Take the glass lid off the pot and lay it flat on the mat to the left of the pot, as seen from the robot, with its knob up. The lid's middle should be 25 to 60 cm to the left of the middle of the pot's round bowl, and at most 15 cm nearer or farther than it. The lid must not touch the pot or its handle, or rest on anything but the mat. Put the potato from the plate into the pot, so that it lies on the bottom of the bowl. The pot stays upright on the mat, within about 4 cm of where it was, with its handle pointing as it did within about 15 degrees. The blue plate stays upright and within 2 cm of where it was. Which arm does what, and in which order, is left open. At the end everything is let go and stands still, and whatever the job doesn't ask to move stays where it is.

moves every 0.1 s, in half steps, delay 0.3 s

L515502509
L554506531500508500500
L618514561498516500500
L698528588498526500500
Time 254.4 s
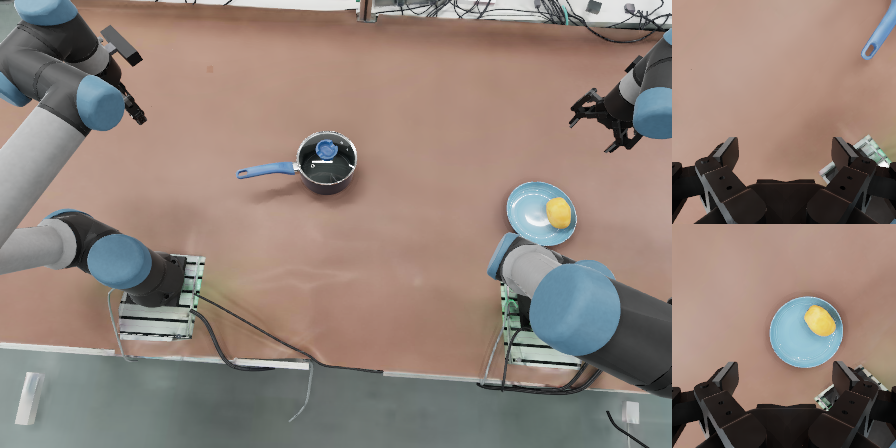C570 R643702373500600498570499429085 L381699391502600503570501429085

L781548601498534502500
L743544580498530502500
L798566564498534502500
L727554536498526502500
L784578517498530502500
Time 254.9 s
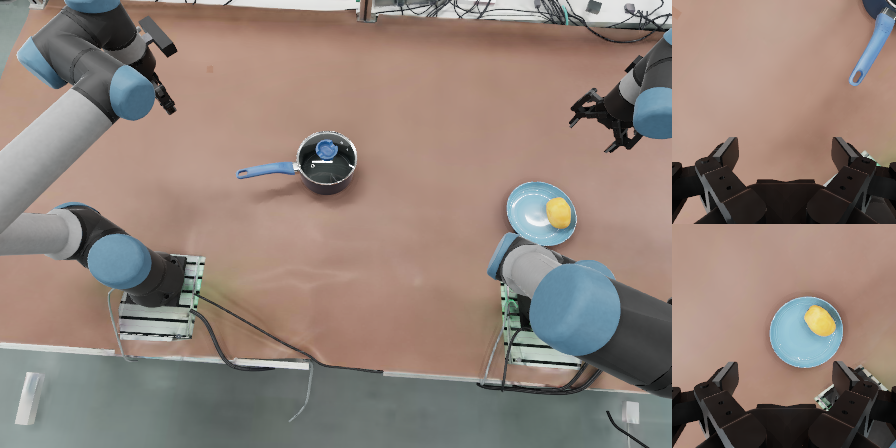C570 R643702373500600498570499429085 L401702400502600502563500423085

L717562505498524502500
L773588482498530502500
L711570477498522502500
L753594451498526502500
L692574456498520502500
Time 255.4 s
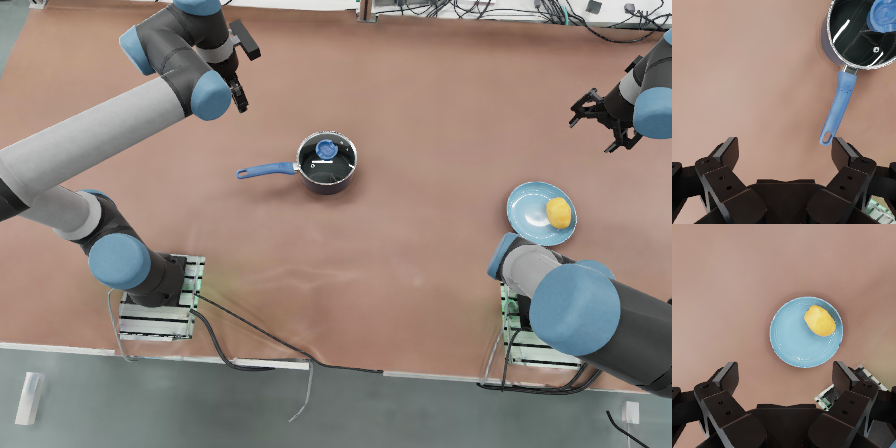C570 R643702373500600498570499429085 L440711407501600501551500414085

L716590433500524502500
L710594421500524502500
L682584423500520502500
L633564440500514502500
L582542459500508500500
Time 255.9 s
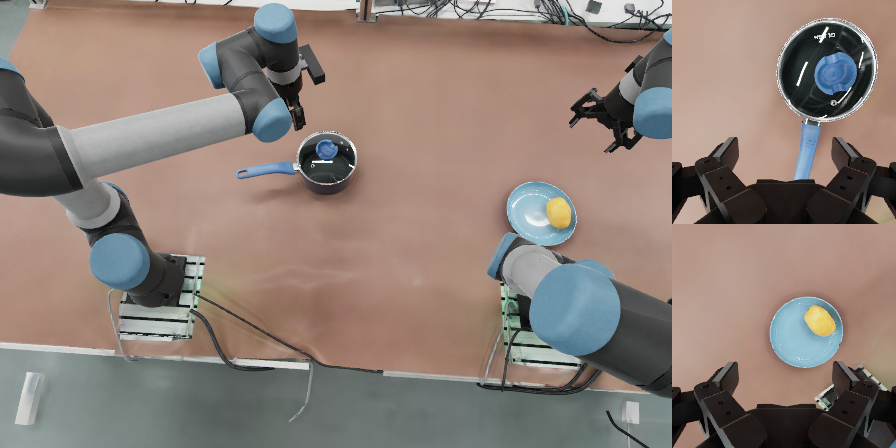C570 R643702373500600498570499429085 L474723401500600500540500408085

L543524477
L521514487
L510508493
L504506496
L502504498
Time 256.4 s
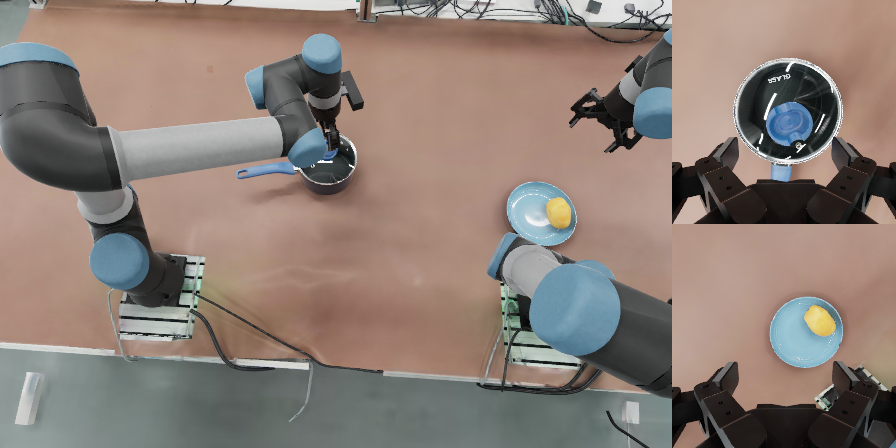C570 R643702373500600498570499429085 L493731393500600500534500406085

hold
hold
hold
hold
hold
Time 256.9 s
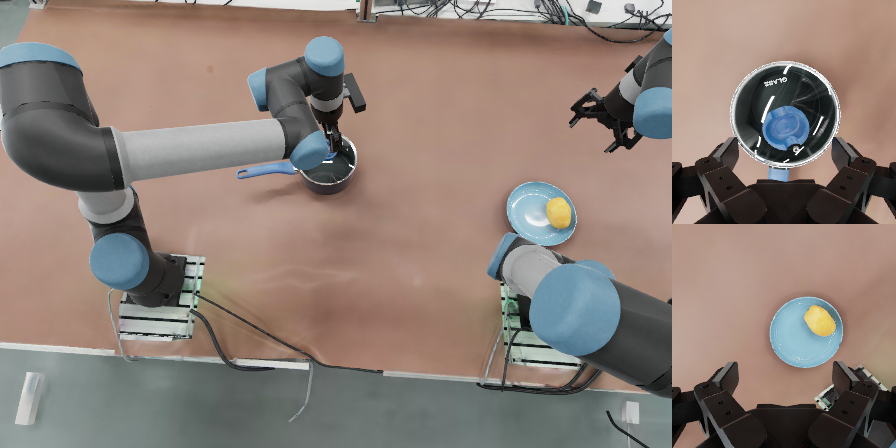C570 R643702373500600498570499429085 L494732393500600500533500406085

L500538500
L500606498
L498642498
L496626496
L496590496
L496552498
L498526498
L498514498
L498506498
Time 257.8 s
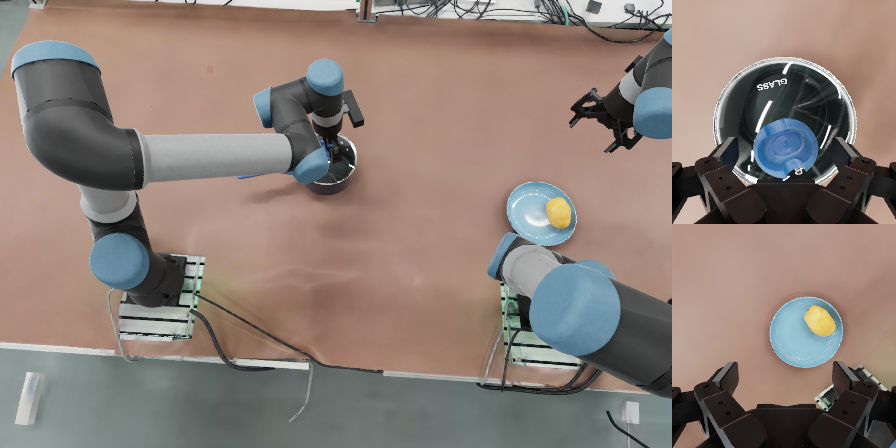C570 R643702373500600498570499429085 L493748393500600500533500406085

L500504500
L500500500
hold
hold
hold
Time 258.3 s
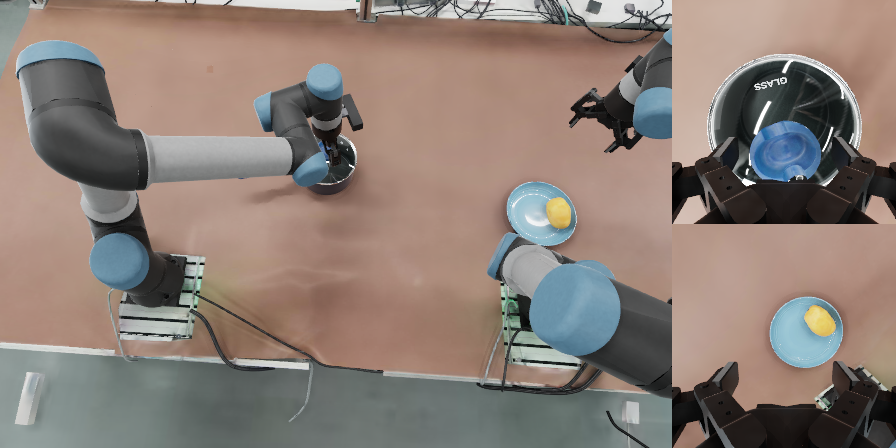C570 R643702373500600498570499429085 L493750393500600500533500406085

L500498500500500502460
L500498500500500500460
L500498500500500500460
hold
L502498500500500500460
L502498502500500500460
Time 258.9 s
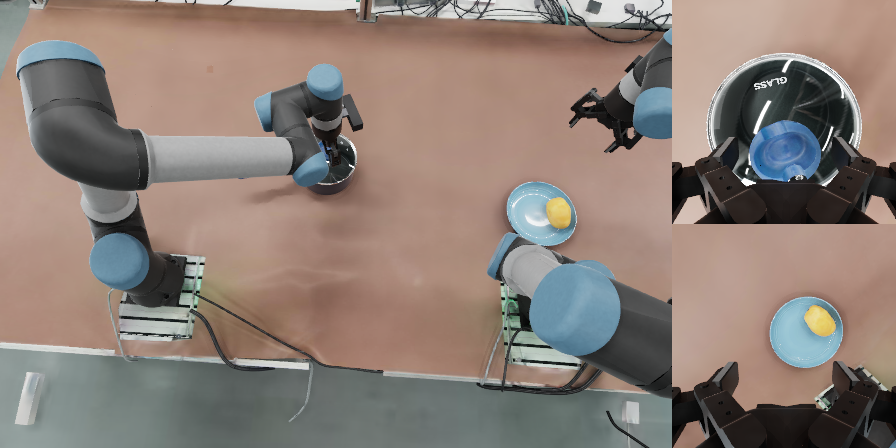C570 R643702373500600498570499429085 L493750392500600500533500406081

L500482500500500500460
L500466500500500500460
L482434507500500500460
L465404512
L435390524
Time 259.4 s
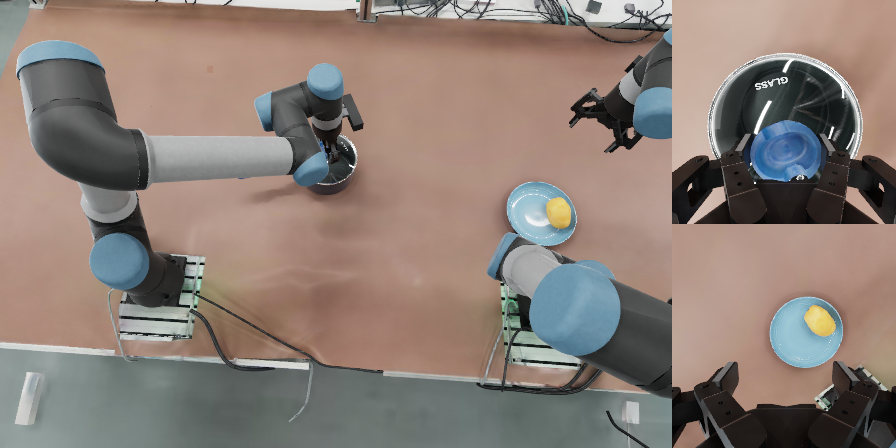C570 R643702373500600498570499429085 L493749392500600500533500406057

L410386533
L390390541
L376396543
L369400546
L363404546
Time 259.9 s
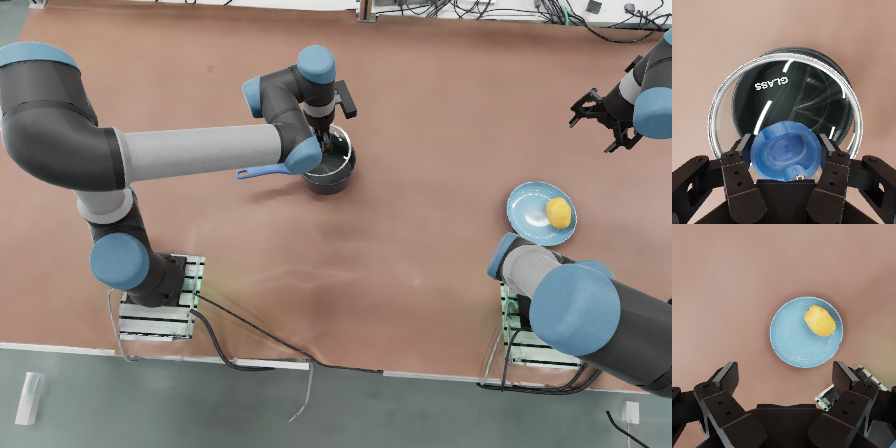C570 R643702373500600498570499429085 L487737394499600500533500406057

L376416541
L390428537
L419450525
L447466515
L469480510
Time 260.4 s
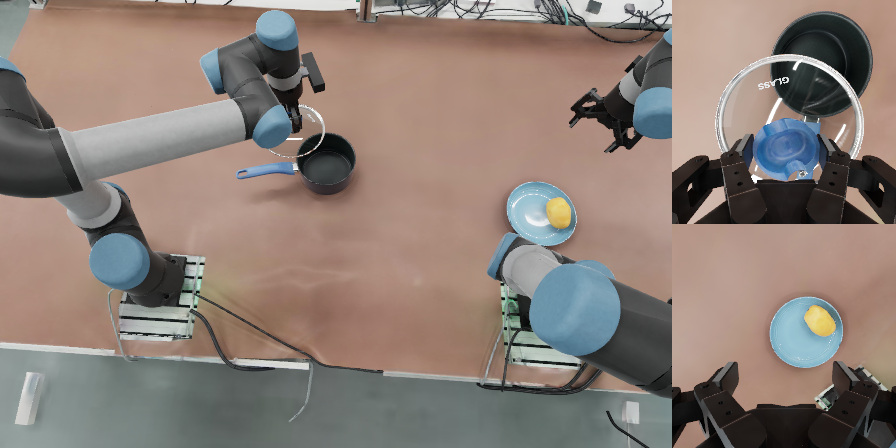C570 R643702373500600498570499429085 L469723401500600500533500406057

L484488505
L490492505
L494494502
L496496502
L498496502
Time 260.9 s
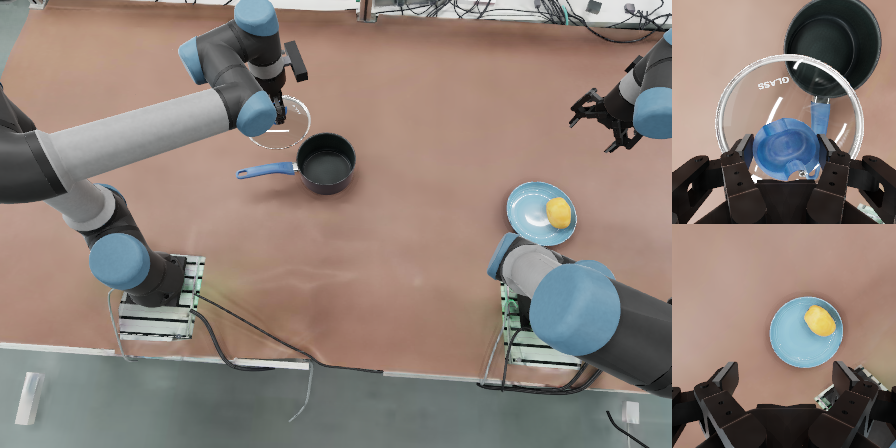C570 R643702373500600498570499429085 L461718403499600500533500406057

hold
hold
hold
hold
L492516508
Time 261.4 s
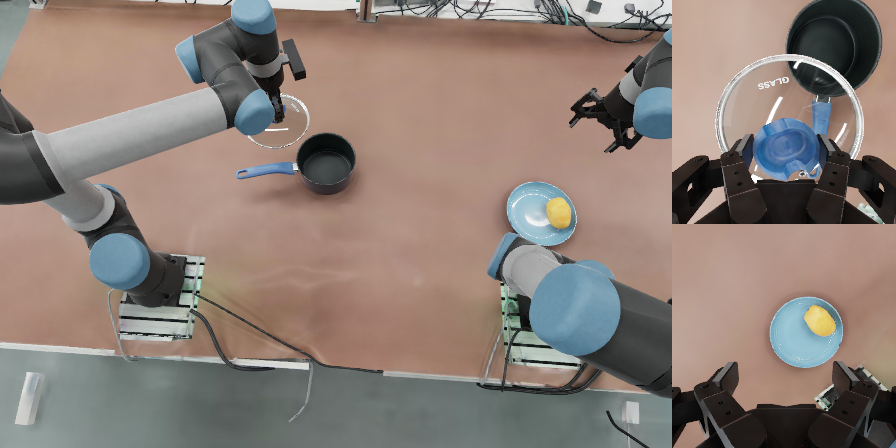C570 R643702373500600498570499429085 L460717404500600500533500406057

L464556534
L420614565
L365676590
L378658577
L336688578
L304704566
L337666548
L318670533
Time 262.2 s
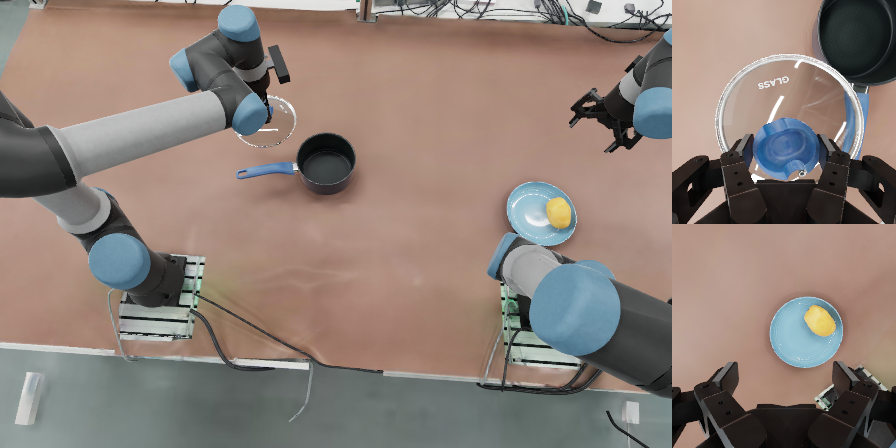C570 R643702373500600498570499429085 L448733413500600501533500406057

L323654515
L348630503
L388594497
L430560494
L462536494
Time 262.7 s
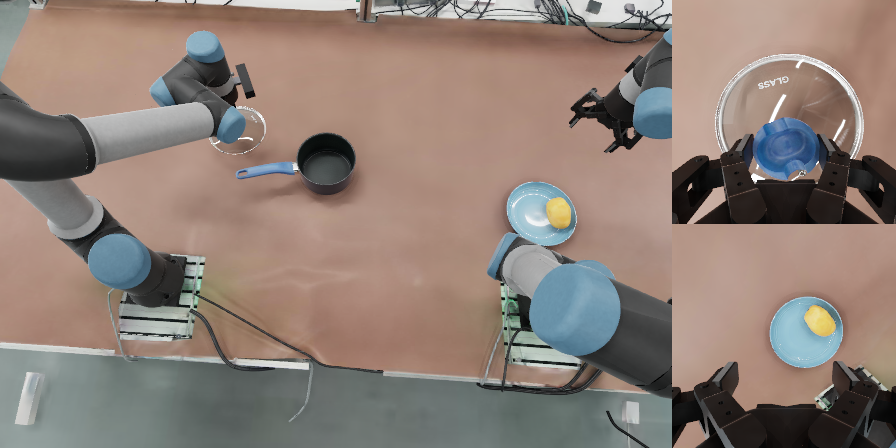C570 R643702373500600498570499429085 L420760421500600501533501406057

L480520495
L492512494
L500506496
L504500498
L504498498
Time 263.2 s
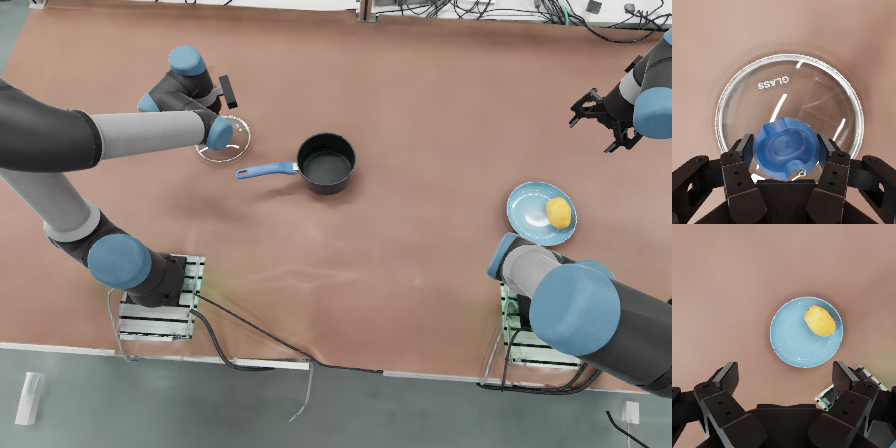C570 R643702373500600498570499429085 L411767421500600501533500406057

L504498500
L504498500
L504496500498500500528
L504496500498500500528
L504496500500500500528
L504496500500500502528
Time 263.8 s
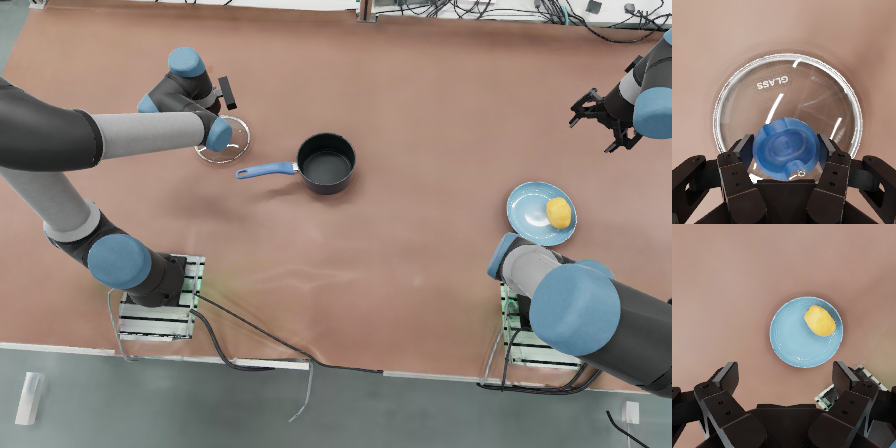C570 R643702373500600498570499429085 L411768421500600500533500406057

L504496500500500502528
L506496500500500502514
L506478500
L508460502
L506418502
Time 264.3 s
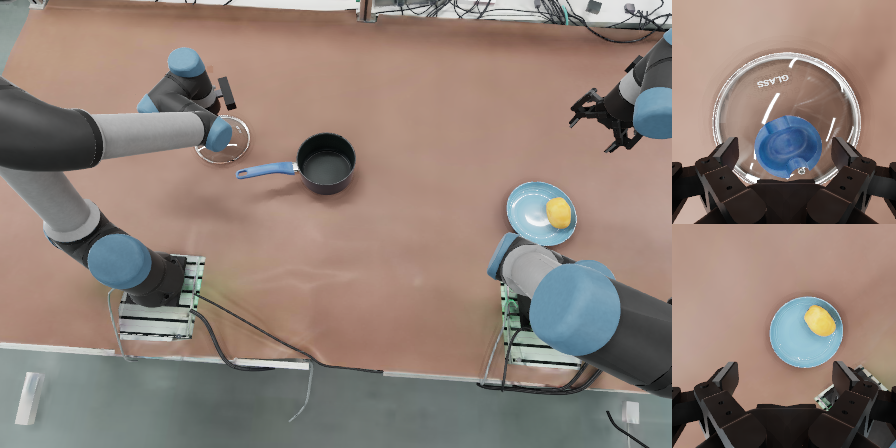C570 R643702373500600498570499429085 L410768420500600500533500406085

L506382502
L487360511
L467348518
L436356532
L410366541
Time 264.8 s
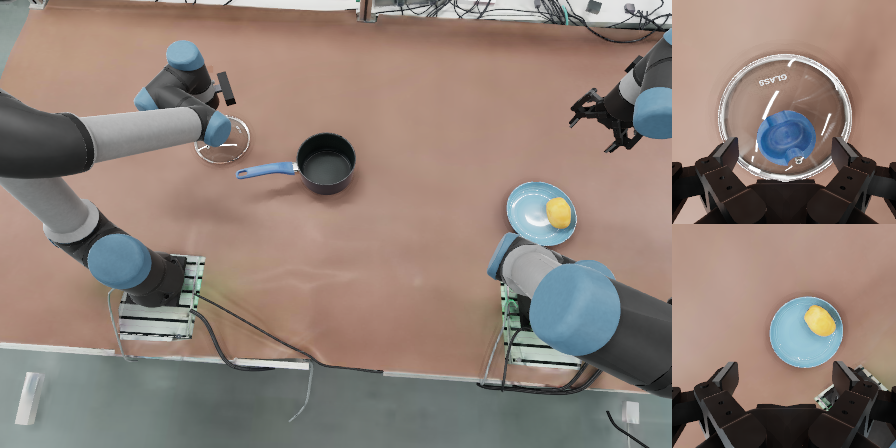C570 R643702373500600498570499429085 L411759420499600499533500406085

L404388544
L406406542
L432434532
L455456521
L475472514
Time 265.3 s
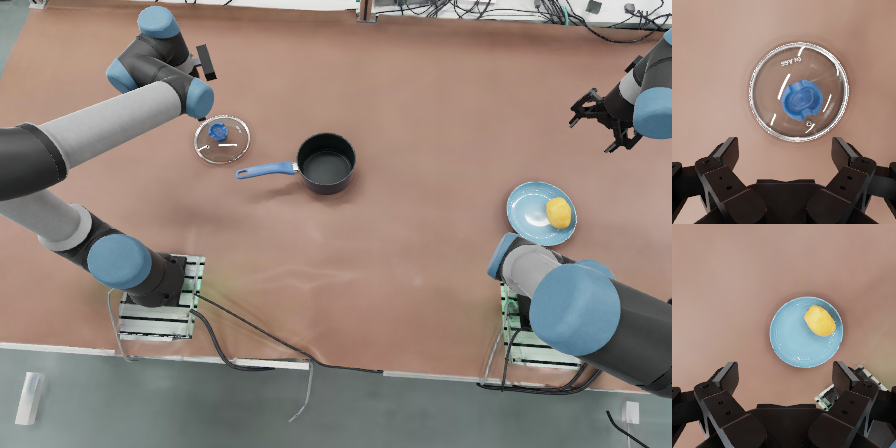C570 R643702373500600498570499429085 L401742425499600499533500406085

L486482507
L494488504
L496490504
L498492504
L500494502
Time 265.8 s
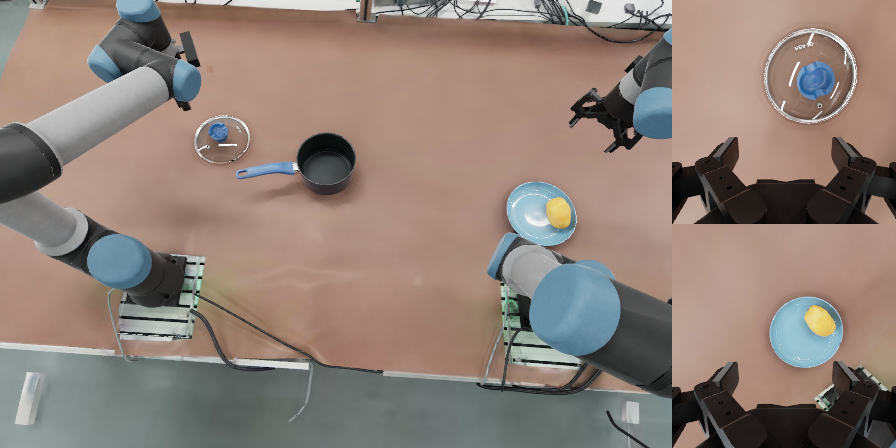C570 R643702373500600498570499429085 L394736427499600499533500406085

hold
hold
hold
hold
hold
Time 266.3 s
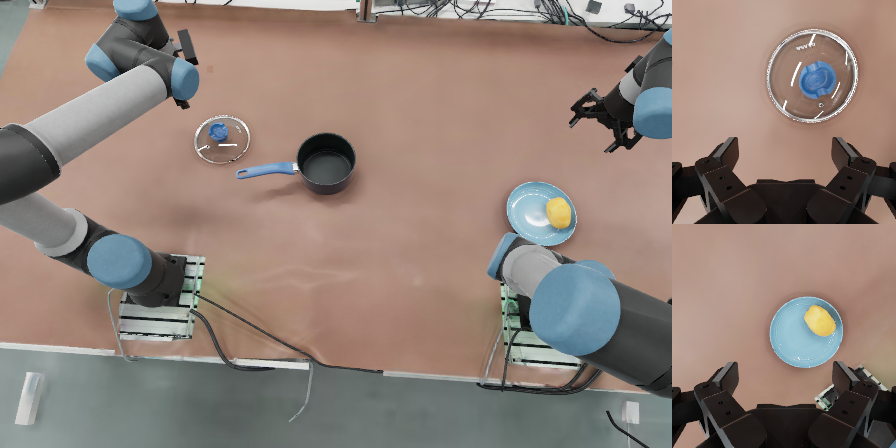C570 R643702373500600498570499429085 L394735428500600500533500406085

R504508500500498498500
R512534499500490496500
R524570497499478490500
R537610490497466484500
R547648481495454480500
R552676467493444476500
R553692451490438473500
R548696437486436473500
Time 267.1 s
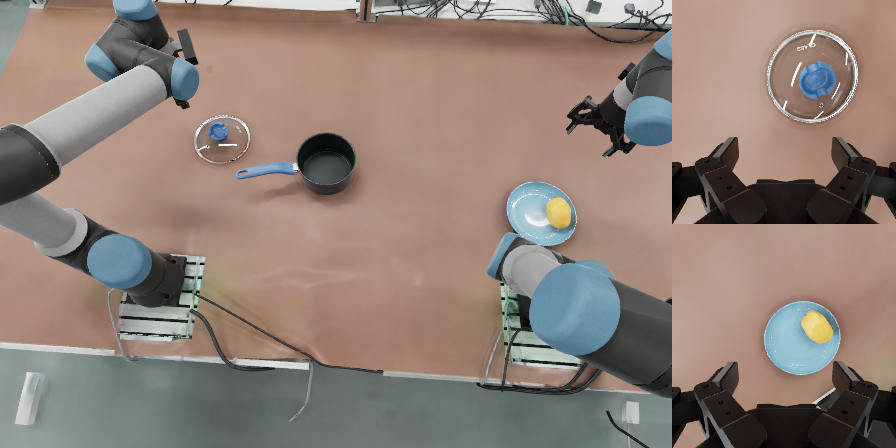C570 R645709373503600498576496435085 L394735428500600500533500406085

R542688425484438473500
R531668420484442475500
R523640422485452479500
R514604437489464483500
R509566457493476488500
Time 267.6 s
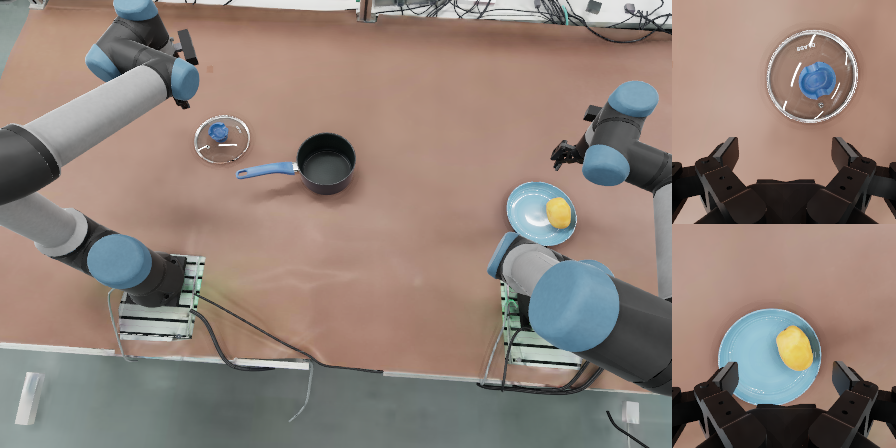C570 R652737365517598496591482461085 L394735428500600500533500406085

R506538474496486492500
R503520486498494496500
R502508494
R502504498
hold
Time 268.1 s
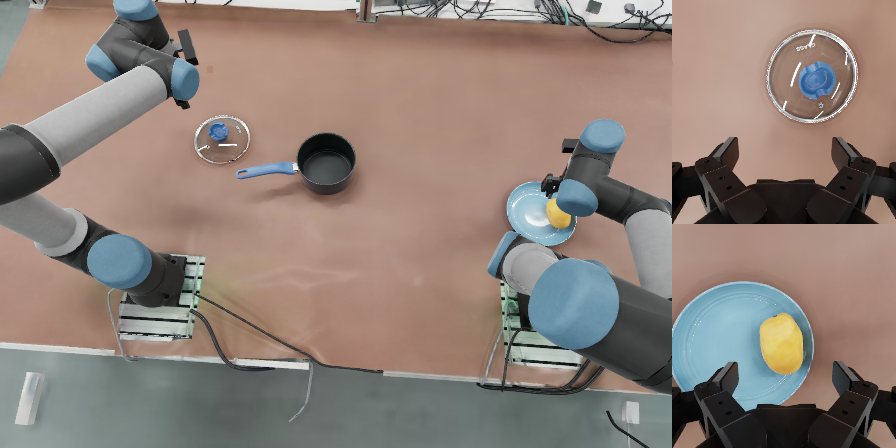C570 R654752357526596495594473479085 L394735428500600500533500406085

hold
hold
hold
hold
R502506502500498500500
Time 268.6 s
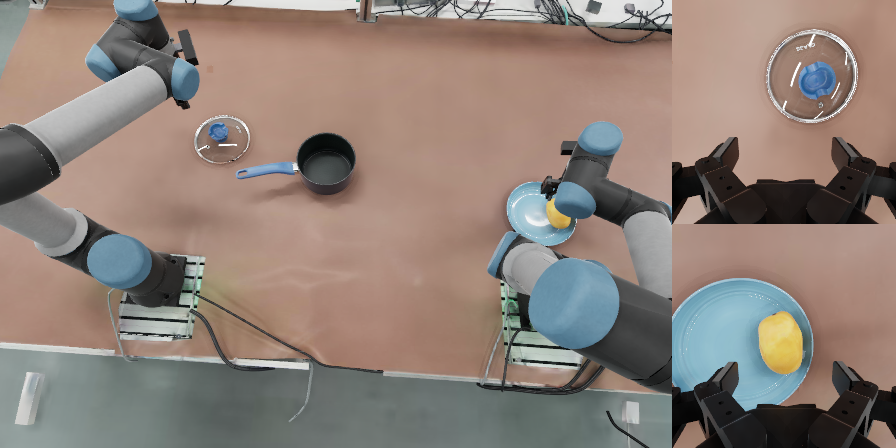C570 R655753356527596494594472480085 L394735428500600500533500406085

R508524506500496500500
R517550509500492500500
R525578509500488502500
R528598504500484502500
R528608498500482502500
R523604491500482500500
R517590485500482500500
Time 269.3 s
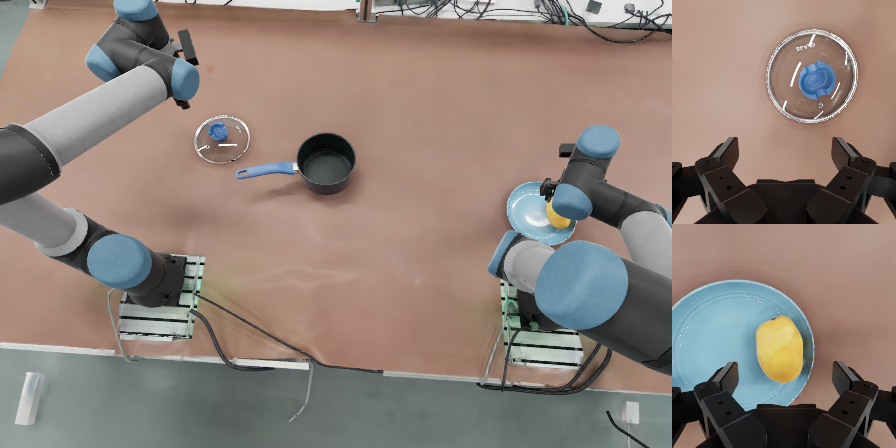C570 R657758357527596495595472483085 L394735428500600500533500406085

R511568485500486500500
R505544488500490500500
R502526492
R500512496
R500506498
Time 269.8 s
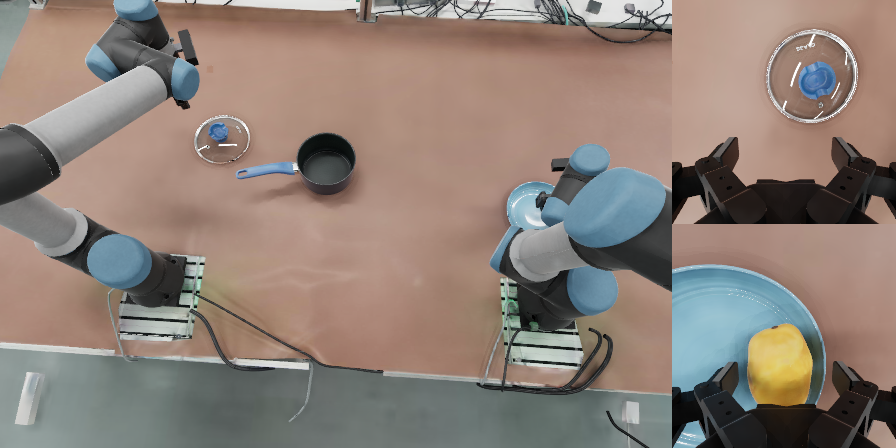C570 R660772356527596497596473491085 L394735428500600500533500406085

hold
hold
hold
hold
hold
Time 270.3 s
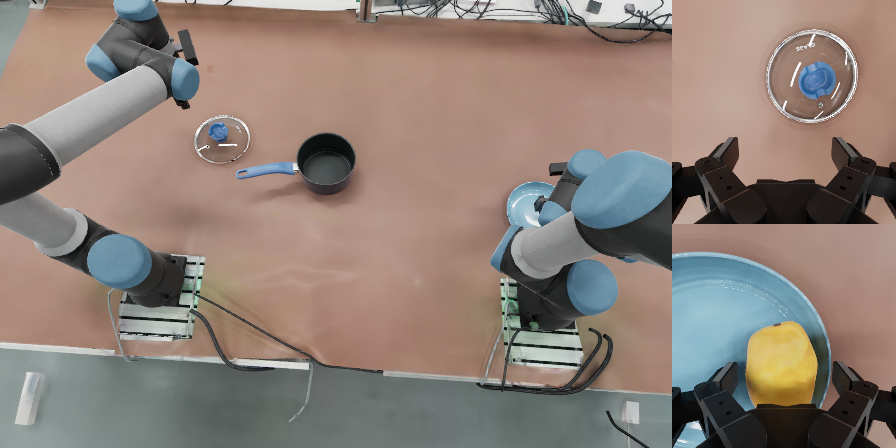C570 R660775355527596498596472493085 L394735428500600500533500406085

R500500500500500500460
R500498500500500500460
R500498500500500500460
hold
R500498500500500500460
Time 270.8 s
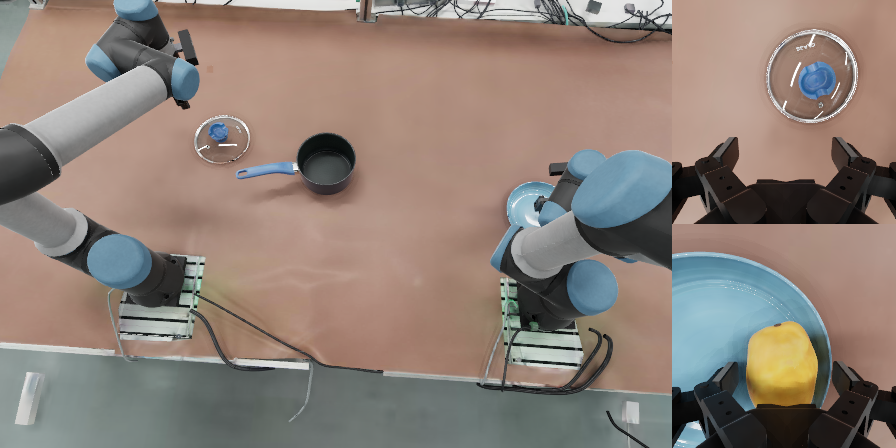C570 R660775355527596498596473493085 L394735428500600500533500406085

R500498502500500500460
R498496502500500500460
R500496502500500500460
R500496502500500500460
R500496502
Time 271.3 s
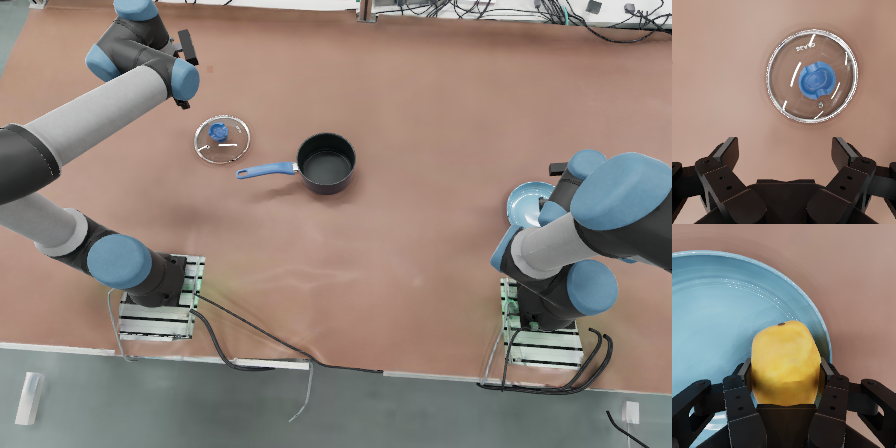C570 R660774355527596498596473493053 L394735428500600500533500406085

R500478504
R502458504
R477420509
R451388515
R413374523
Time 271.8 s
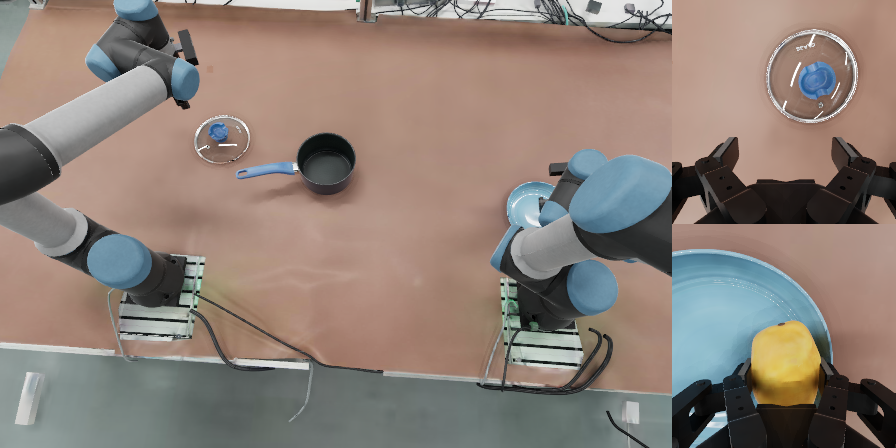C570 R660774355527596497596473493053 L394735428500600500533500406085

R383370527
R401400522
R385404525
R375406528
R377412527
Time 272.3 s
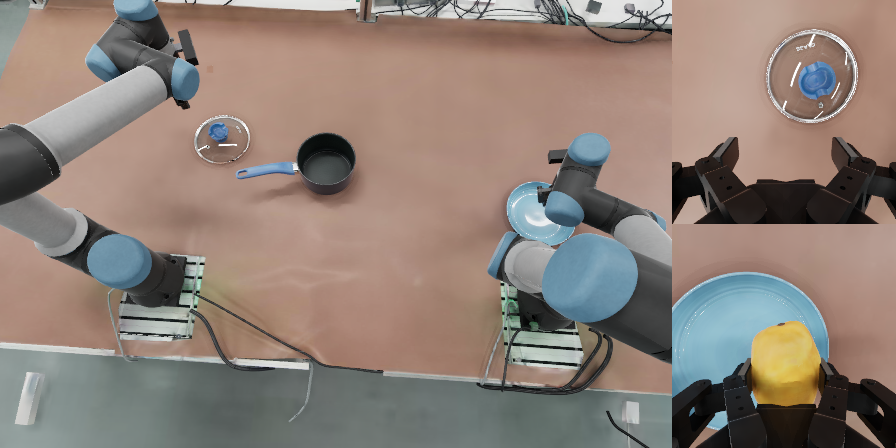C570 R651759358526596497596473493053 L394735428500600500533500406085

R383418527
R415440519
R445460513
R468476508
R484486505
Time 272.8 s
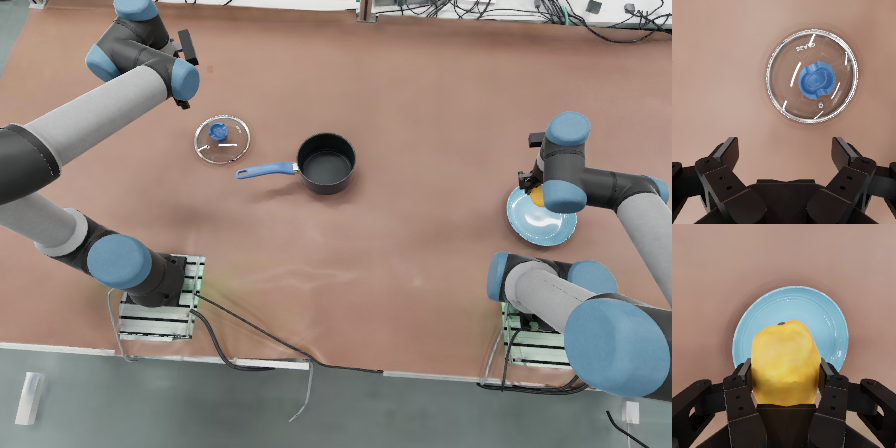C570 R634746361527596497596473493053 L394735428500600500533500406085

R494494502
hold
R504502500
R506504500
R506504500
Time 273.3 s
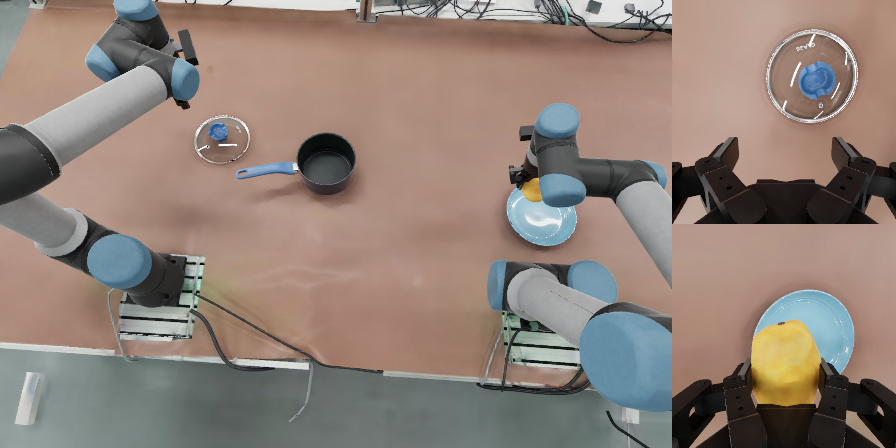C570 R628742363527596498596473493053 L394735428500600500533500406085

R506504500
R504504498
R502504498
hold
hold
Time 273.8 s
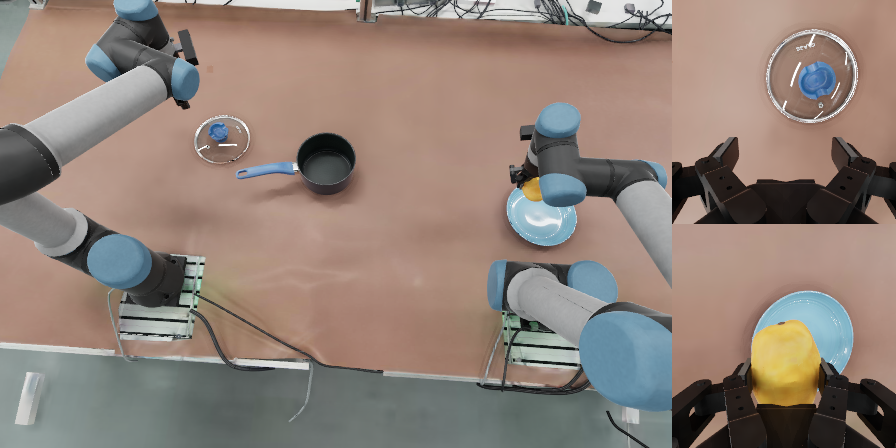C570 R628742363527596498596473493053 L394735428500600500533500406085

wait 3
R492494508
R474484532502494502490
R442468568502486506490
R398452608503478510490
R346442645503468514490
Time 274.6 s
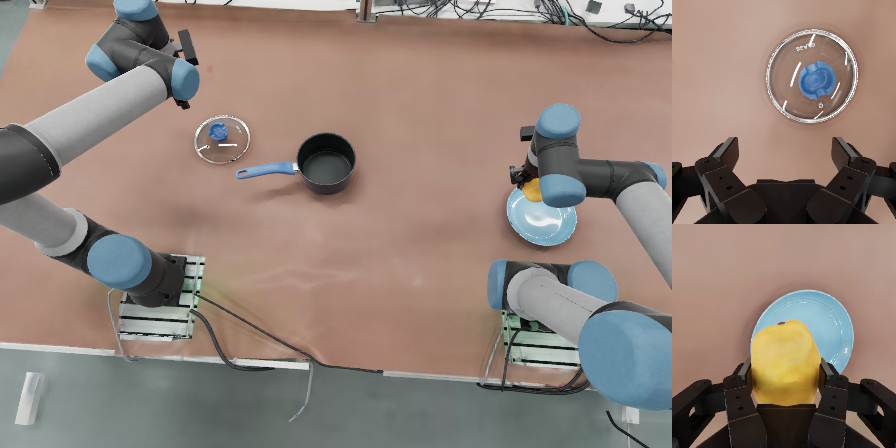C570 R628743363527596498596473493053 L394735428500600500533500406085

R288438673501460516490
R320452639501468514490
R270460644499464516490
R324476601499474512490
R266484606499466514490
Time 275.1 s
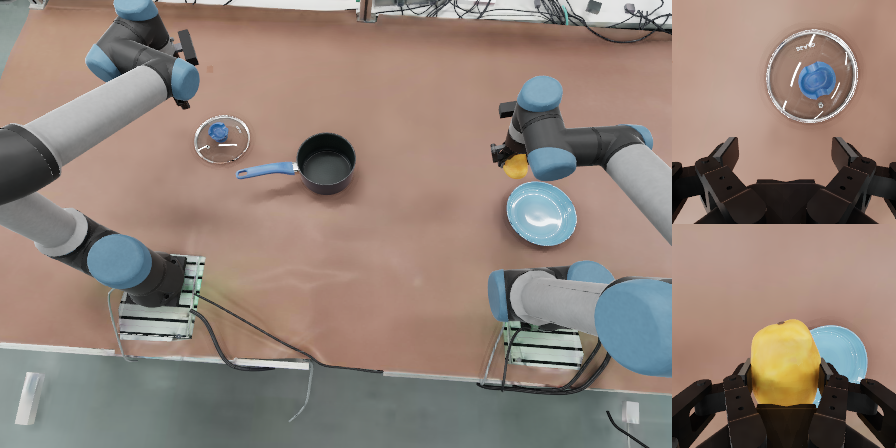C570 R612736379522598502597478505053 L394735428500600500533500406085

R205496600497460516490
R248500577497466514490
R195516560495462516490
R270516536497472512490
R223530517495468512490
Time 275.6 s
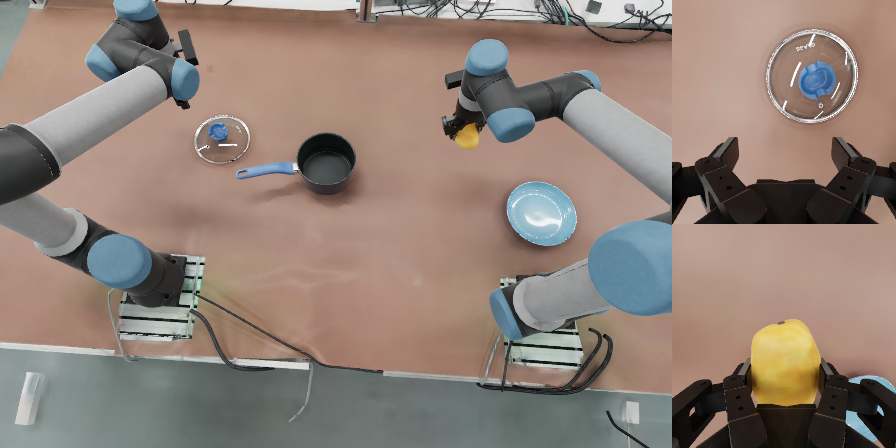C570 R579732397514599504596485522053 L394735428500600500533500406085

R288526505496476508490
R245540485495472510490
R219552461493468510490
R271546464492474508490
R268552446492474508490
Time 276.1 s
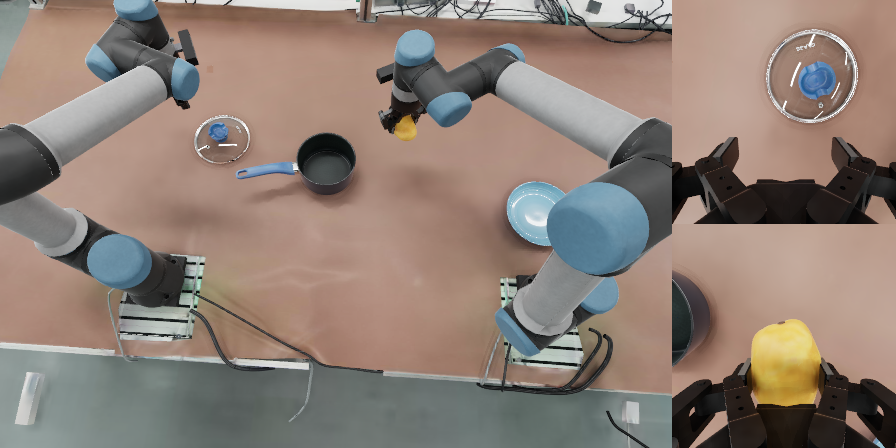C570 R537735403506600504592493539053 L394735428500600500533500406085

R296550440492478508490
R332544446494482506490
R381532459496488504490
R428520474498492502490
R461512486
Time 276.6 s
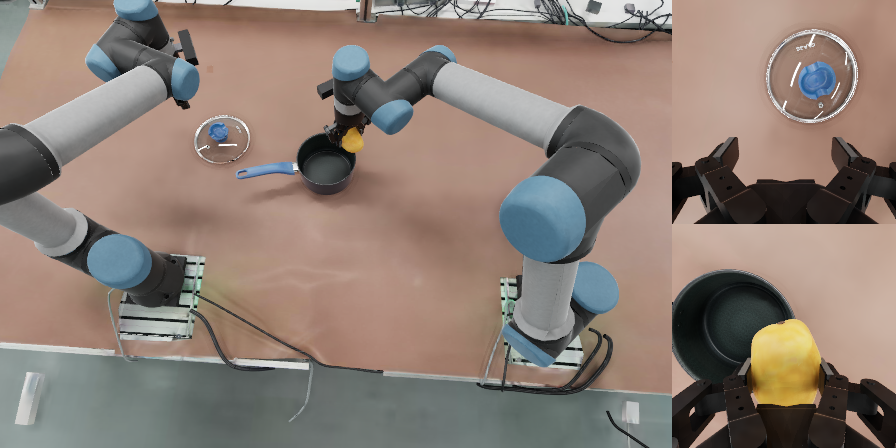C570 R505742397502600501586498550053 L394735428500600500533500406085

R482506493
R490504497
R494502498
R496502500
hold
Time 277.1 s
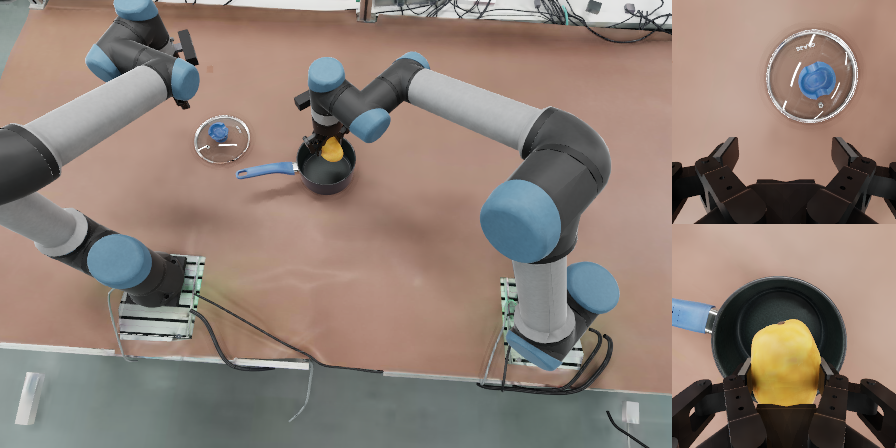C570 R494745393500600500584500554053 L394735428500600500533500406085

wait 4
R496536502
R490616507
R486694507
R490714503
R494674498
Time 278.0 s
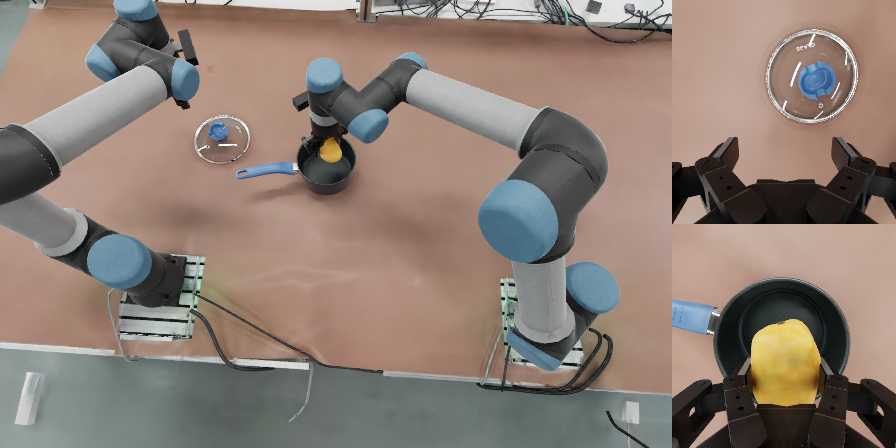C570 R493746393500600500584500554053 L394735428500600500533500406085

R498616496
R502566496
R502534496
R502518496
R502510496
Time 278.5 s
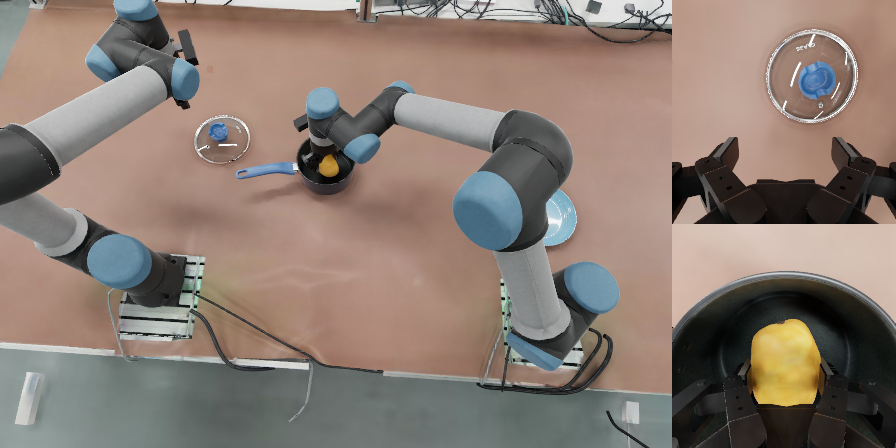C570 R491771394500600500584500554053 L394735428500600500533500406085

R502506496
hold
hold
hold
hold
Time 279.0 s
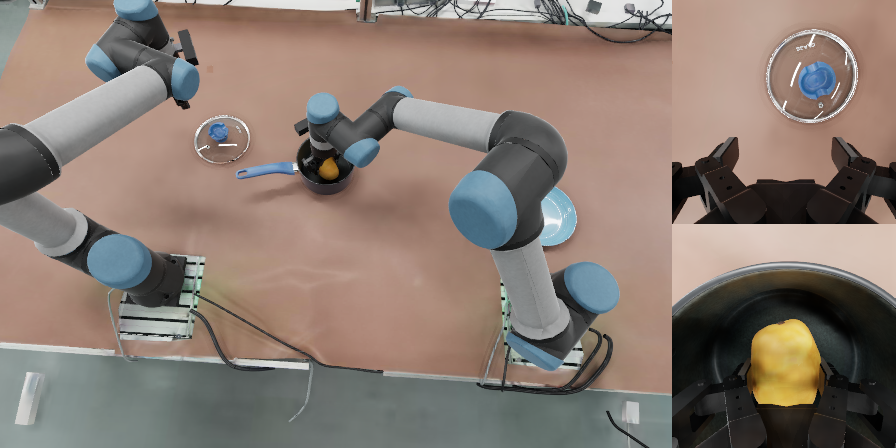C570 R491774393500600500584500554053 L394735428500600500533500406085

R500498502
R500500502
R500500502500500500520
R500500502500500500520
R500500502500500500520
R500500502500500500520
R500500502500500500517
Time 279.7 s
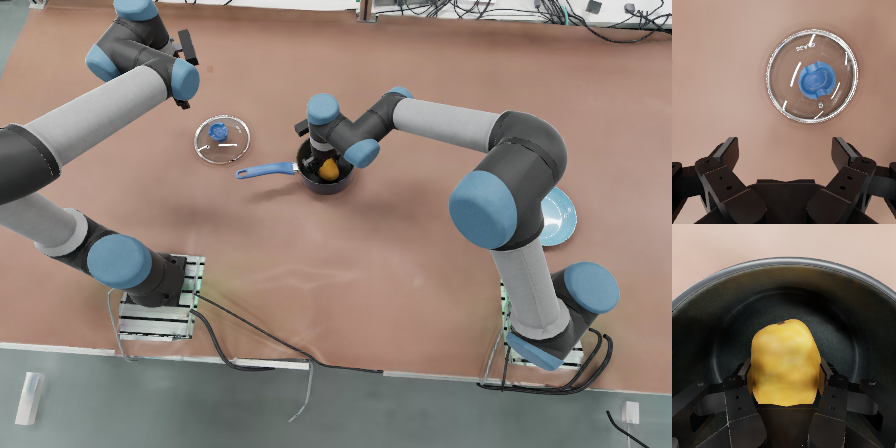C570 R492774393500600500584500554053 L394735428500600500533500406085

hold
R500484502
R500470502
R500432502
R498396502
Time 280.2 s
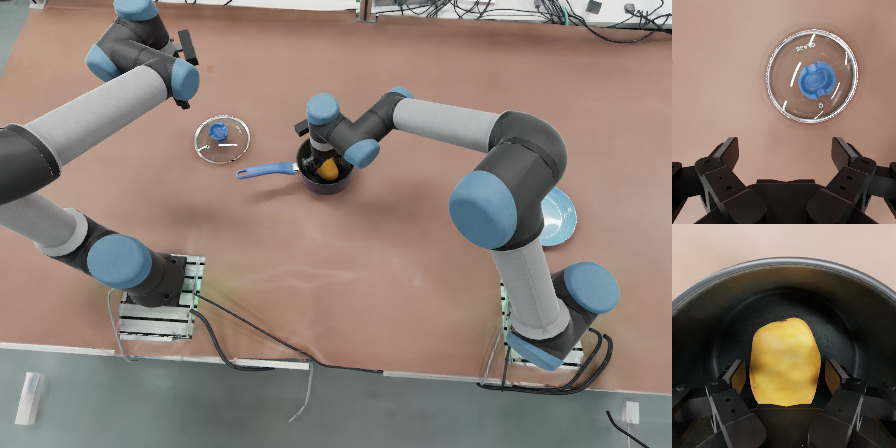C570 R492774393500600500584500554073 L394735428500600500533500406085

R498366502
R498346502
R498336502500500502512
R498332502502500502512
R498348502502500502512
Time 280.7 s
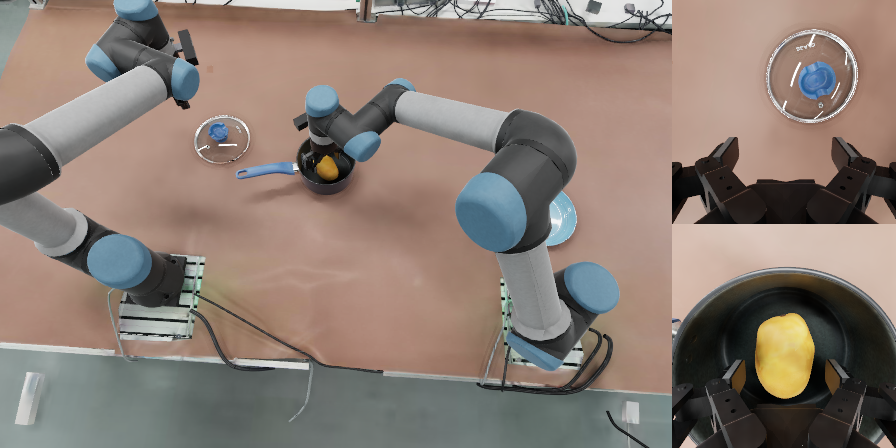C570 R492765393501600499584500554073 L394735428500600500533500406085

R500364502502500502512
R500400502
R500432502
R500458502
R500474502
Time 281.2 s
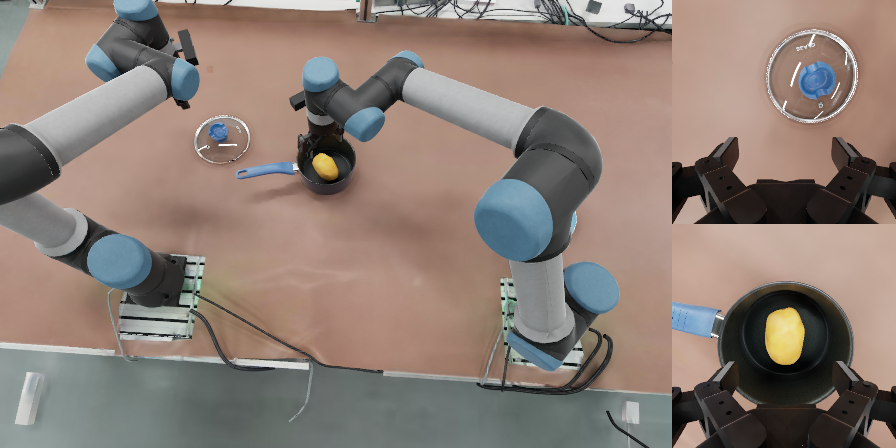C570 R491744393501600499584500554085 L394735428500600500533500406085

R500482502
R500486502
R500490502
R500496502
hold
